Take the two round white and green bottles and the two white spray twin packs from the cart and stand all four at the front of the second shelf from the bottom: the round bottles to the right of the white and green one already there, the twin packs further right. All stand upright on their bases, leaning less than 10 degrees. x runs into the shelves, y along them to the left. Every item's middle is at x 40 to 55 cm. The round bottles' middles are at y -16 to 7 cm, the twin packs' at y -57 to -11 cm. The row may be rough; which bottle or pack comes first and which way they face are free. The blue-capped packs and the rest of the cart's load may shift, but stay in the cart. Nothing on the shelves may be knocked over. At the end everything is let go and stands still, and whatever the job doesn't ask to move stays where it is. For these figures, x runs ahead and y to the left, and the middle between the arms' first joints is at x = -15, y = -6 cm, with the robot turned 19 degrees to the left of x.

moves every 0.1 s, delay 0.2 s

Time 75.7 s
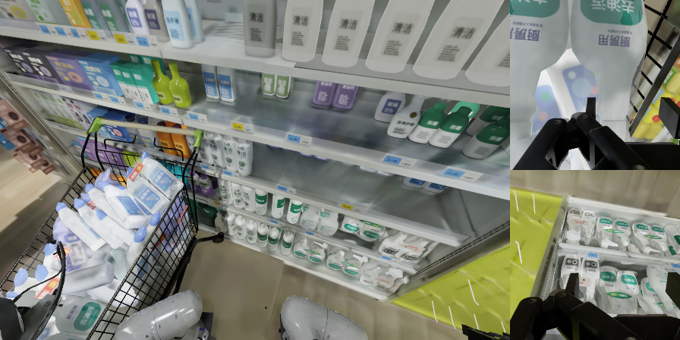C547 R645673266507592540402500518089e538659202 L336689254471593478505478403068e445666202

L497529501503501501500e510514497
L498524501503501501500
L500517502
L501513502
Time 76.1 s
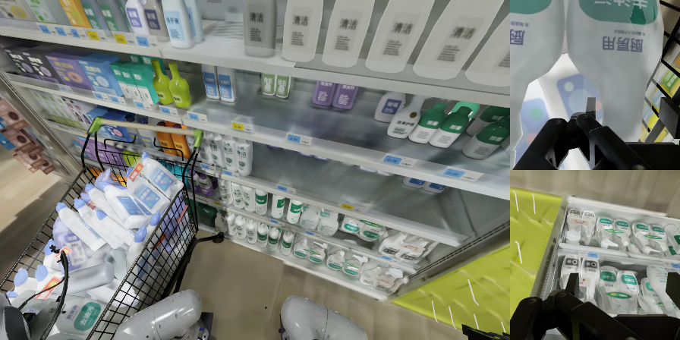C547 R645673266507592540402500518089e538659202 L333699252472593478505479402068e446668202

L501511501502500500460
L501510500502500500460
L502508501502500501460
L502506501502500500460
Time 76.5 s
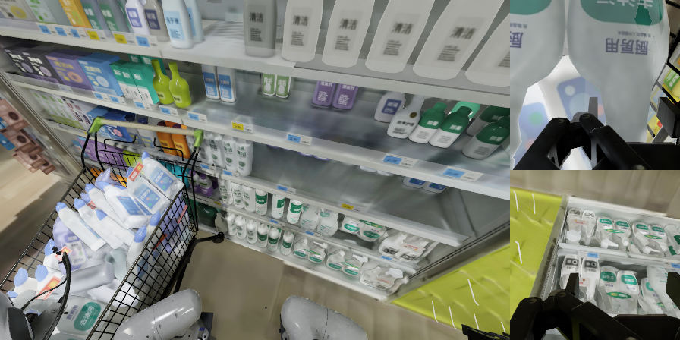C547 R645673266507592540402500518089e538659202 L333701252471593479504479402060e447669202

L502506498501499499460
L502506498500499499460
L502506498500499499460
L502506498
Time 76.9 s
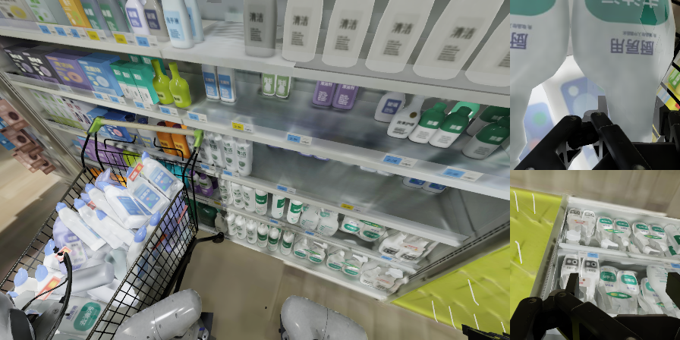C547 R645673266507592540402500518089e538659202 L332701253470593480504481402048e448670201

L502506498
L502506498
L502506498
L503500498501499502490
L505494499502499505490
L507482500504499511490
L510469502505498517490e538524505
L511456504506498521490e545526509
L511445506507498524490
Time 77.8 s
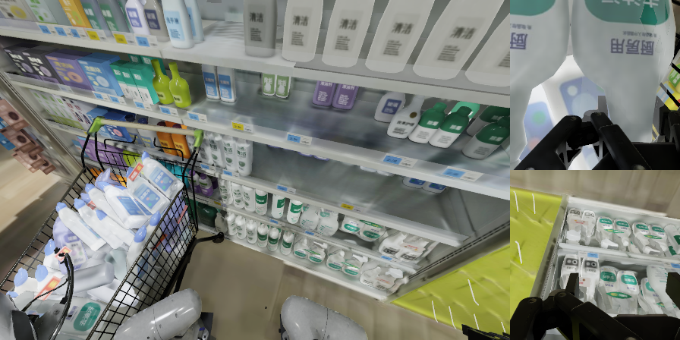C547 R645673266507592540402500518089e538659202 L333700253467593481504482402048e450672201

L509436508507499524490
L508430511508500523490e533516512
L506423513508500521490e526506513
L505417515509500520490
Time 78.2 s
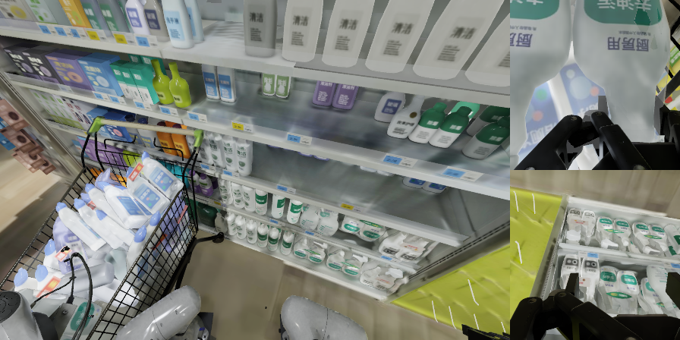C547 R645673266507592540402500518089e538659202 L336691253451586483510486402048e461678204

L505414515508500518490
L503411518508501517490e508482511
L501414519509502515490e504478510
L500420518508501513490
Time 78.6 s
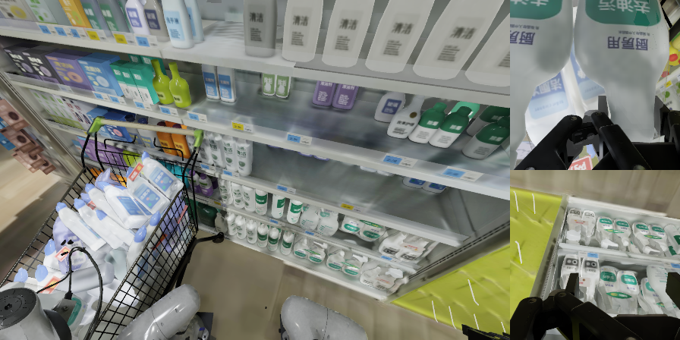C547 R645673266507592540402500518089e538659202 L337675254438577484513490401048e468680207

L499432517507501511490
L499442516505501508490
L499455515505501506490e500477509
L499462515505501504490e500479508
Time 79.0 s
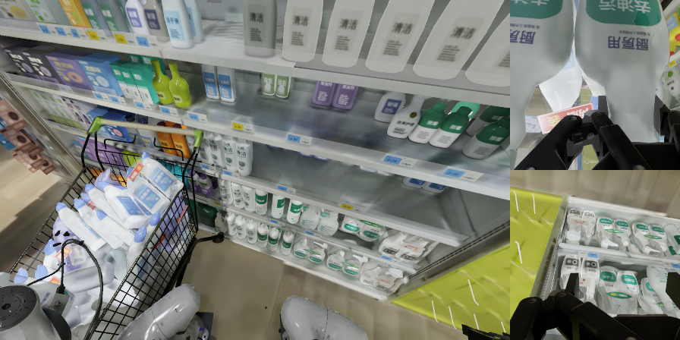C547 R645673266507592540402500518089e538659202 L338661255430570488513495401048e470678209

L499466514504501504490
L499467512504501504490
L500467512504501504490
L500467512504501504490
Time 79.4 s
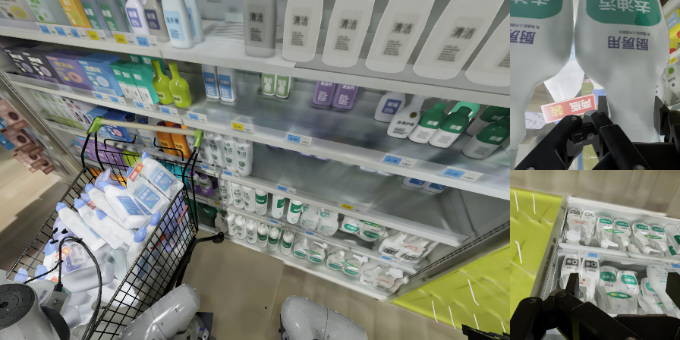C547 R645673266507592540402500518089e538659202 L338658256429570488513496401048e470677210

L500470511503501503490
L499478506502500502490
L498487501
L498496499
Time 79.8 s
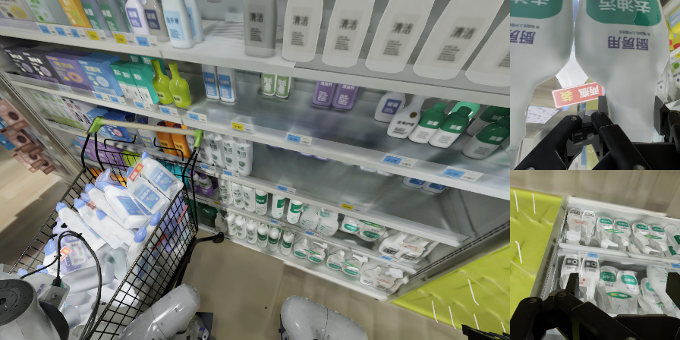C547 R645673266507592540402500518089e538659202 L338652259427568491511499401048e470674211

L499501498
L500504499
L501504499
L501504499
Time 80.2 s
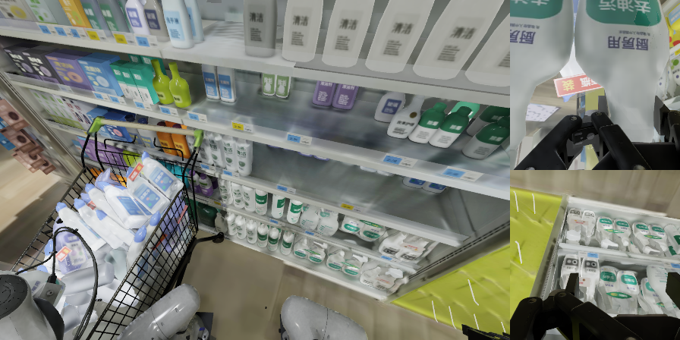C547 R645673266507592540402500518089e538659202 L337649259427567490512499401048e470671212

L502497501502501501490
L504490504502502501490
L508472511502507502490
L511455518502511503490
L515438532502518505490e482488494
L517429541501524505490e474483492
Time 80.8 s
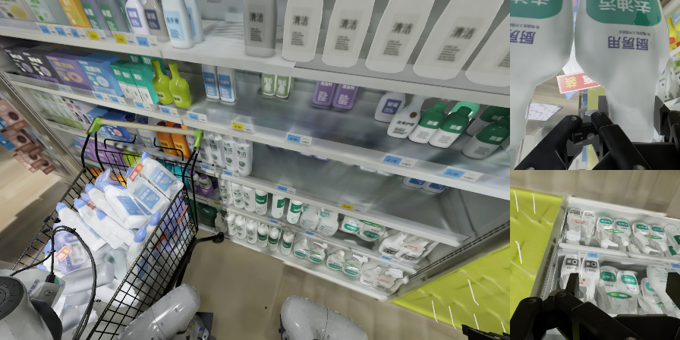C547 R645673266507592540402500518089e538659202 L338647260426567494510501400048e469671211

L519432554501530505490
L518436564501534506490
L520446574501537505490
L521453581501539505490
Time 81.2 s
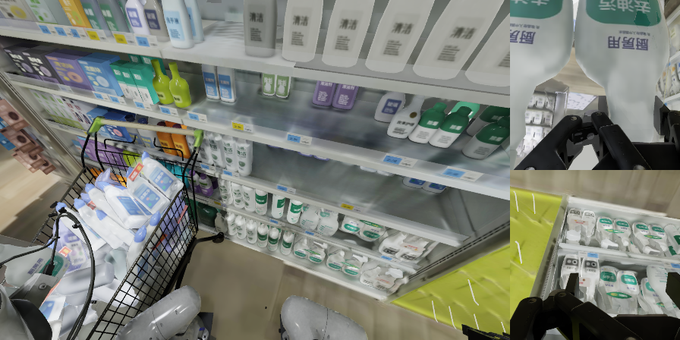C547 R645673266507592540402500518089e538659202 L344628272423562514487505401048e463669208

L526460583500538505490
L530463584499537505490
L535464582499535505490
L539465580498533505490
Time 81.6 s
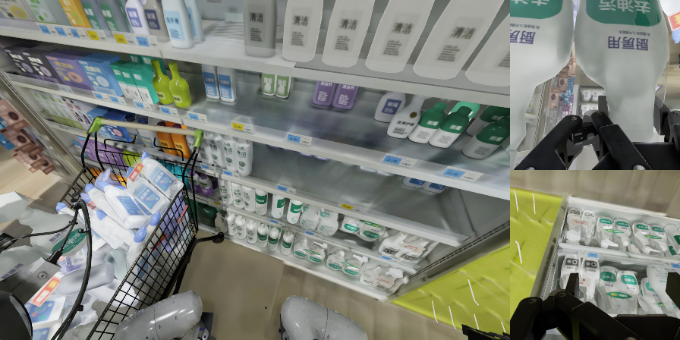C547 R645673266507592540402500518089e538659202 L351615294431558543451506413048e448666203

L542465578497531504490
L545465576497530504490
L548466574496528504490
L551466573496527504490e468458528
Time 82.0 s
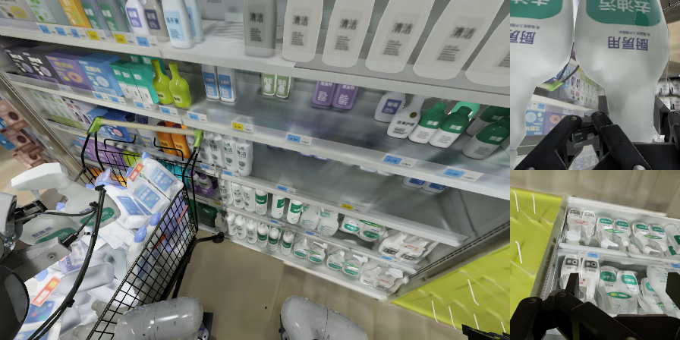C547 R645673266507592540402500518089e538659202 L364606317447555564424503435048e433660203

L554467571496525503490e473457533
L556468569496524503490
L559470565495522503490
L561471563495522503490
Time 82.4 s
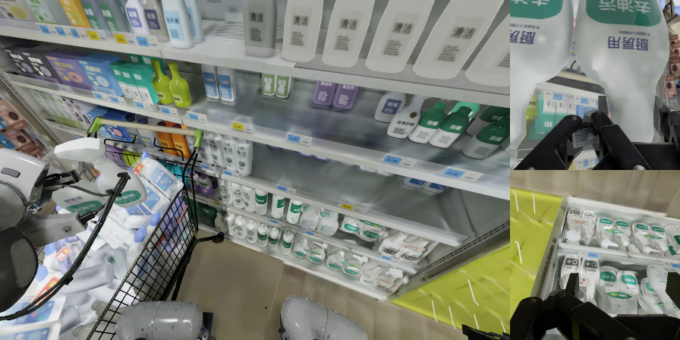C547 R645673266507592540402500518089e538659202 L380598337465556575409499458048e422651209

L564473560495521503490
L566475558495520503490
L568479554495518503490
L570481551494517502490
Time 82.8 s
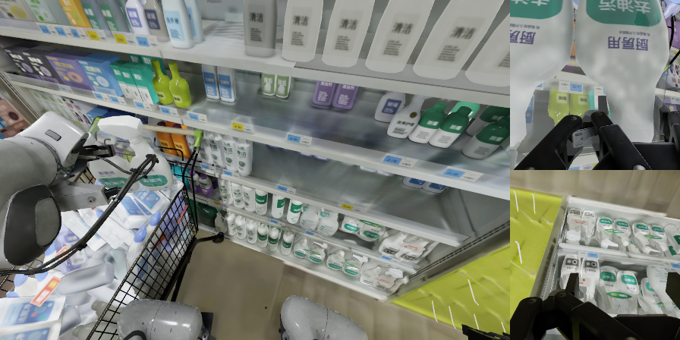C547 R645673266507592540402500518089e538659202 L401591354481558579402495480048e417640219

L572486547494516502490
L573489544494515502490
L574494539494514502490
L574498535493513502490
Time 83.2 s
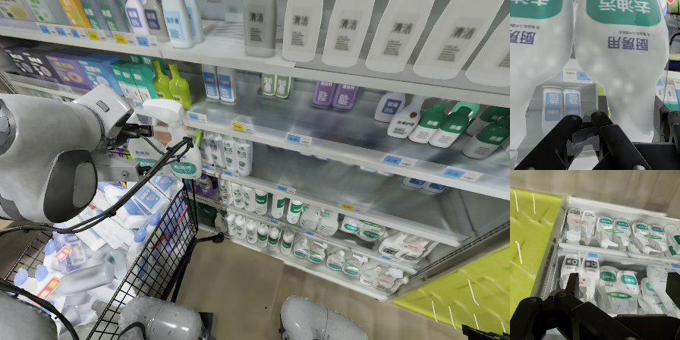C547 R645673266507592540402500518089e538659202 L424586368494560579400492499048e415632231

L574502530494511502490
L574506527494509502490
L575512523494507501490
L575516520494506500490
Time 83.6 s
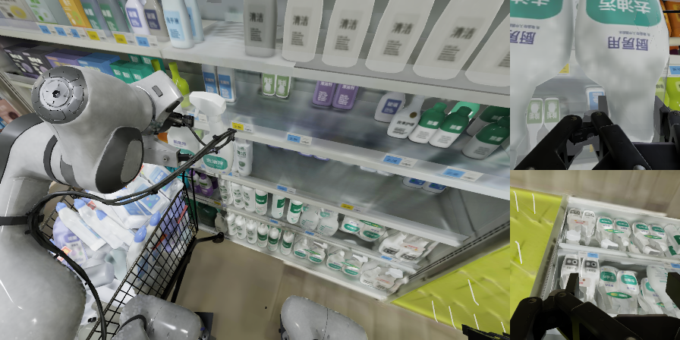C547 R645673266507592540402500518088e538659202 L450586377505563577402490514048e417625242

L574520517495505499490
L572523515495504499490
L570526513497502499490
L569529511498501499490
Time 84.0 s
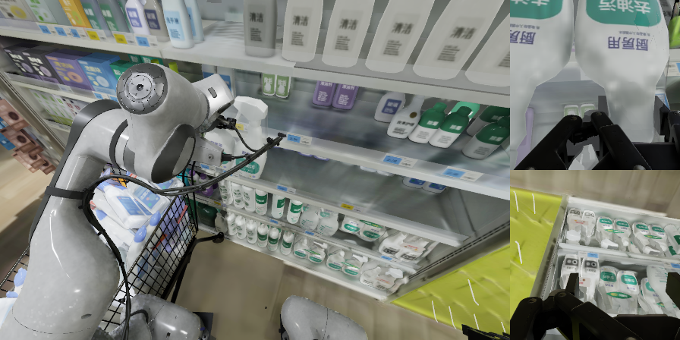C547 R645673266507592540402500518088e538659202 L477592380511567573404489524048e422622250

L567533509499500499490
L563536508
L559541507500498500490
L556544506501497500490
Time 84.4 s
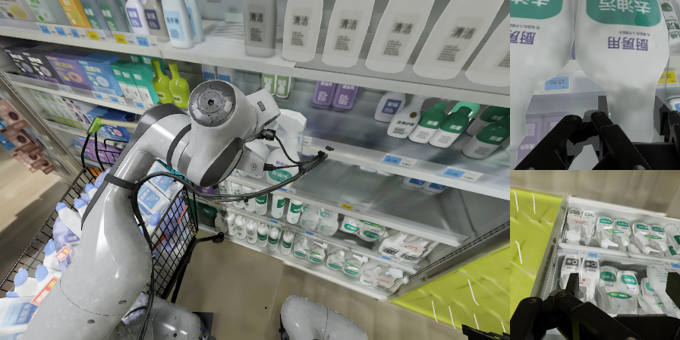C547 R645673266507592540402500518088e538659202 L503601379516569570405491531048e426621256

L553548504502496500490
L551551503503495501490
L549553502503495501490
L548554501504495500490
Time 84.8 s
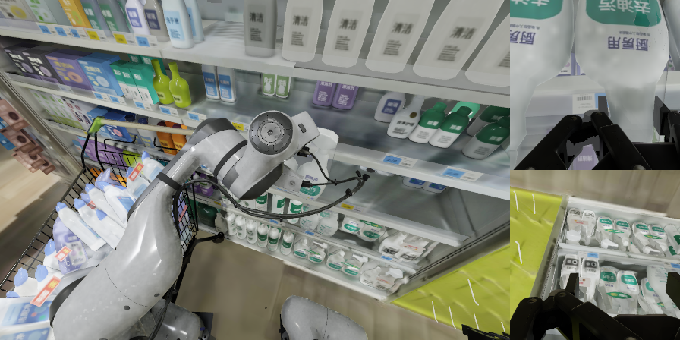C547 R645673266507592540402500518088e538659202 L526614376519570569406493533048e431620260

L545555502505494500490e518501511
L543556503505494500490
L541557504506493500490
L539558505507493500490
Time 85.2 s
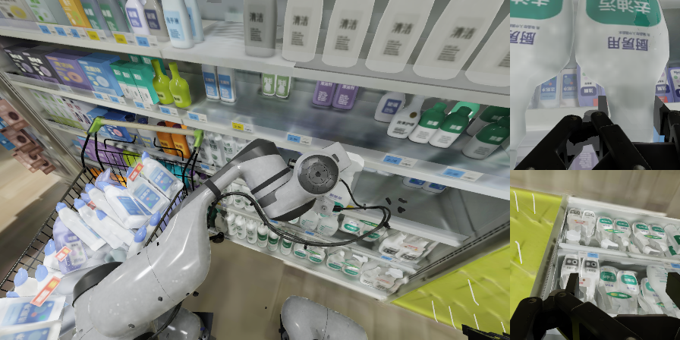C547 R645673266507592540402500518088e538659202 L548631370520569570406494533048e436620265

L539558505507493499490
L539559505507494499490
L540560506508494498490
L539561506508494498490
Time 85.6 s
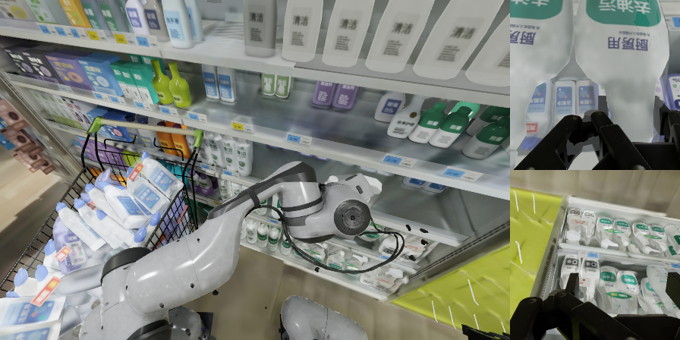C547 R645673266507592540402500518088e538659202 L565650364519566573405494530048e442621273

L538563507508493498490
L540564506508493498490
L542563505509493498490
L543561506510493497490
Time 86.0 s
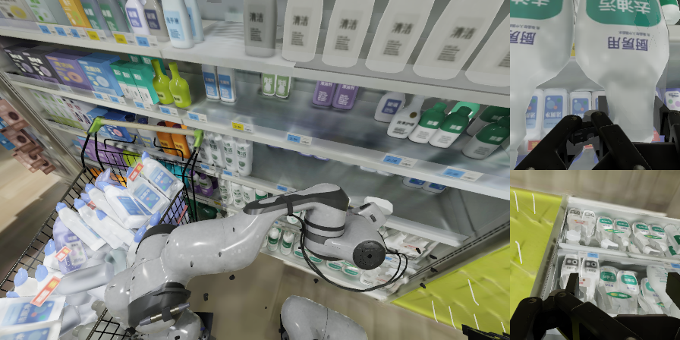C547 R645673266507592540402500518088e538659202 L580671359520561576404496528048e449624289

L543559509512493497490
L542558511514493497490
L541555515517493496490
L541553517519494495490
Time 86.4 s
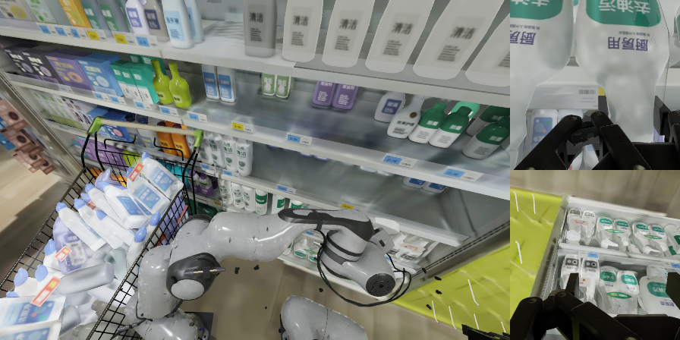C547 R645673266507592540402500518088e538659202 L595695354520557579403498525048e464635303

L537546523520495494490
L534538527521496493490
L526523532521496493490
L520511535521497493490
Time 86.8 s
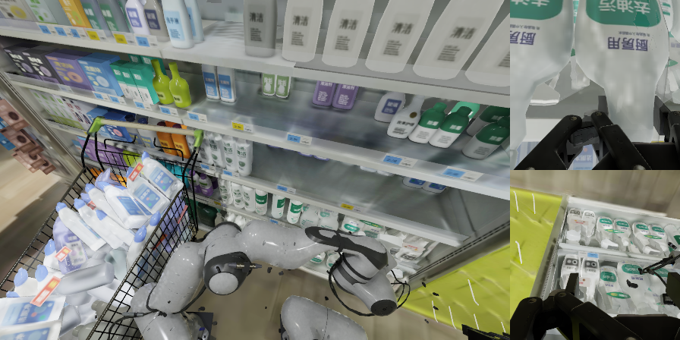C547 R645673266507592540402500518088e538659202 L609718354521548585403501523048e480650307

L512496533519497494490
L507485530517497495490
L502476524514497496490
L498470519513497497490
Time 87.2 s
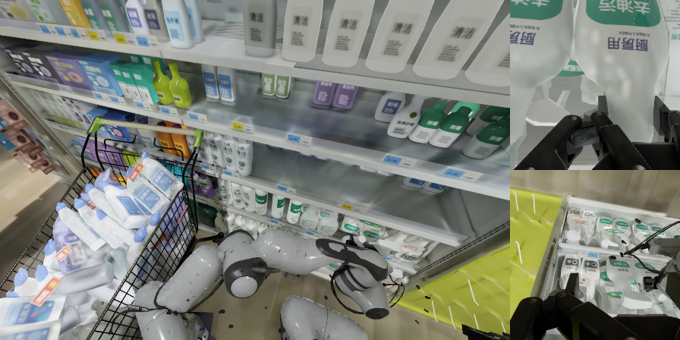C547 R645673266507592540402500518088e538659202 L616732359523538590403504524048e489662307

L496469515512497498490
L494469514512498499490
L493471514511498499490
L492472514511498500490
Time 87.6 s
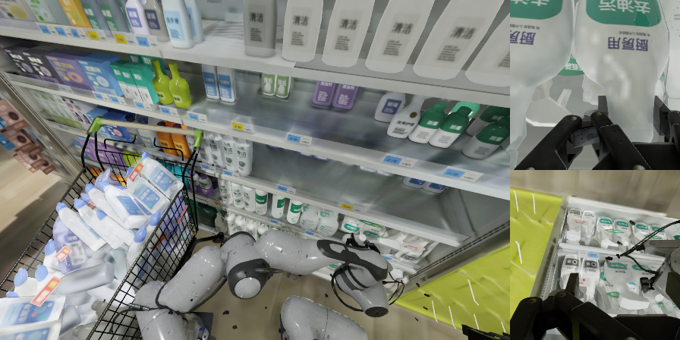C547 R645673266507592540402500518088e538659202 L618732361524536590403506523048e491665307

L492477512509498500490
L494481507507498500490
L495486503504499500490
L497492500
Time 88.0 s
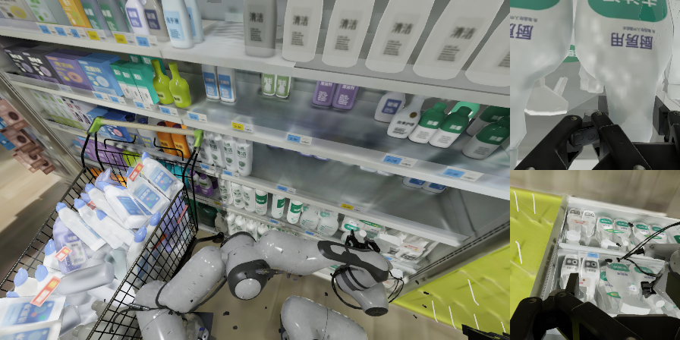C547 R645673266507592540402500518088e538659202 L617728364522529593403504522047e491664307

L498498498
L497503499
L497505499
L497506499
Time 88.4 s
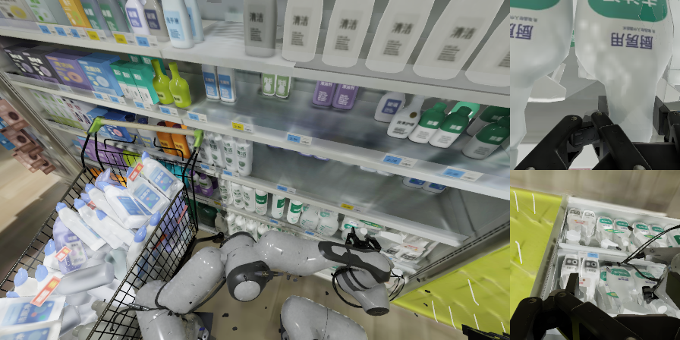C547 R645673266507592540402500518088e538659202 L617724364522526594402504521047e491663306

L497504499
L498502500
hold
hold
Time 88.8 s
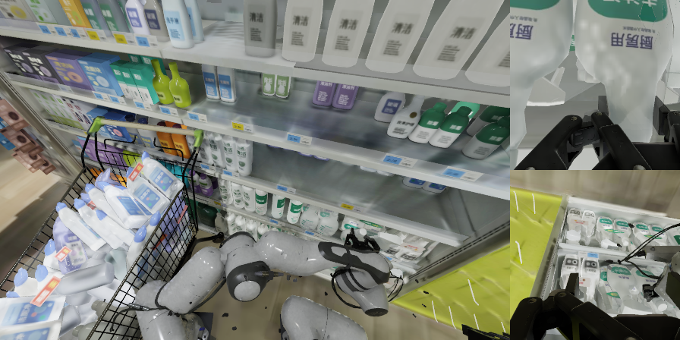C547 R645673266507592540402500518088e538659202 L616726364522526594402503522047e491663306

hold
hold
L502503506
L504507511499500499490
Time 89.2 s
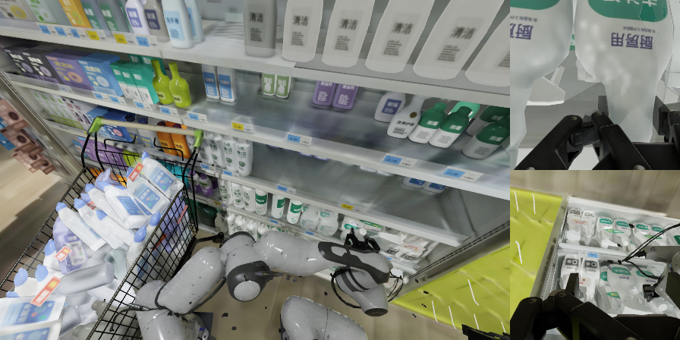C547 R645673266507592540402500518088e538659202 L616725364522526594402504521047e490663306

L508513517
L512518523500500498490
L515524521
L518529519
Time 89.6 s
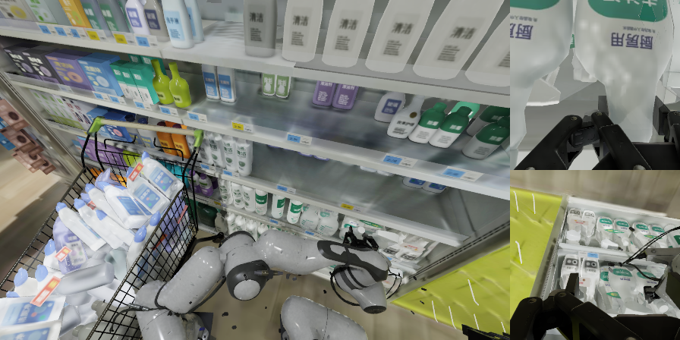C547 R645673266507592540402500518088e538659202 L615726367521526594402504520047e490663307

L518532514
L518532510
L518531507
L518530506499501499490
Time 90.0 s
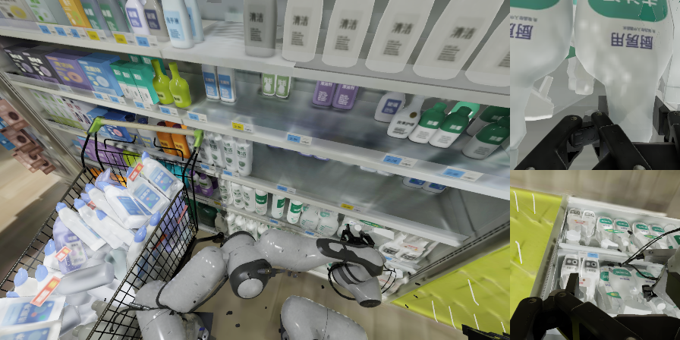C547 R645673266507592540402500518088e538659202 L615731372520525595402504520047e491667308

L519526508496502500490
L520524511494502501490
L521518515491503503490
L520514519488503505490
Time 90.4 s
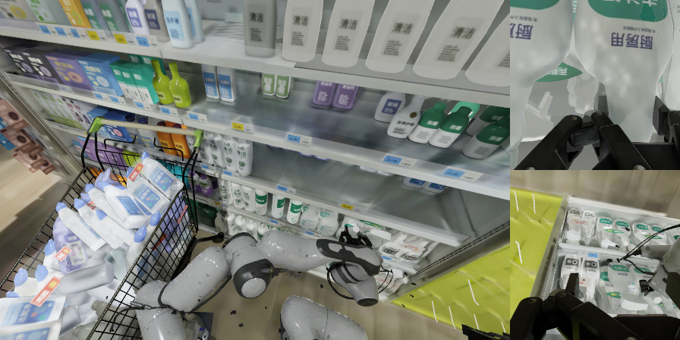C547 R645673266507592540402500518088e538659202 L616738373521527594402505520047e493671309

L518513523485503506490
L517513524484502507490
L517515523483503507490
L517517522483503506490
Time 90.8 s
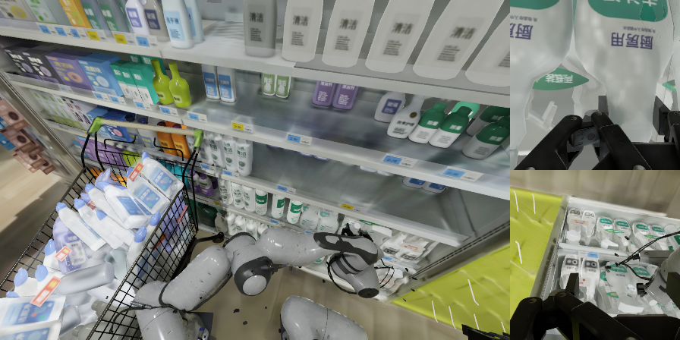C547 R645673266507592540402500518088e538659202 L619739378523535591403503523047e493673311

L517522517485502505490
L515525514487502504490
L514527510489502503490
L513528507490502502490
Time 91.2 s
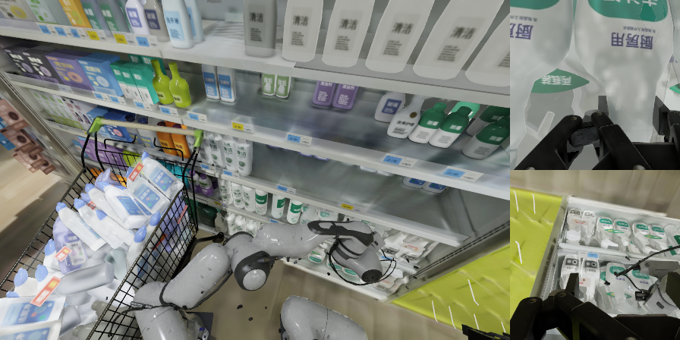C547 R645673266507592540402500518088e538659202 L621738383522546586403501524047e492676314

L511524506492501502490
L510520505493501501490
L509516504494501501490
L509515503495501501490
